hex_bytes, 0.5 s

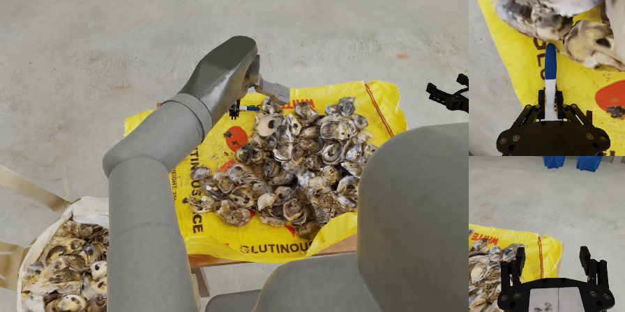R 455 548 507, -31 28 91, 94 -2 33, 70. L 0 757 617, -3 94 35, -6 35 -94, 13. Camera 782, 0 86 52, 100 0 0

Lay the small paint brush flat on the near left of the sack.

80080080080080080000076A7B0730800800800FFF
